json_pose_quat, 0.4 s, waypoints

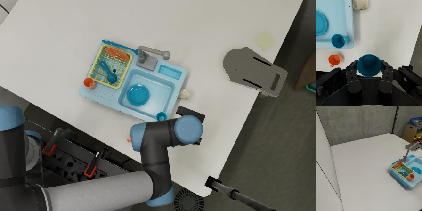R 404 -355 195, -1 1 -100, 9 -100 -1, 52. Camera 308 -313 1191, 16 8 -98, 45 -90 0
{"arm": {"position": [0.404, -0.355, 0.195], "rotation": [0.004, -0.999, -0.047, 0.003], "gripper": 0.052}}

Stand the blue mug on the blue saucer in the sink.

{"arm": {"position": [0.463, -0.216, 0.206], "rotation": [0.003, -0.999, -0.047, 0.003], "gripper": 0.012}}
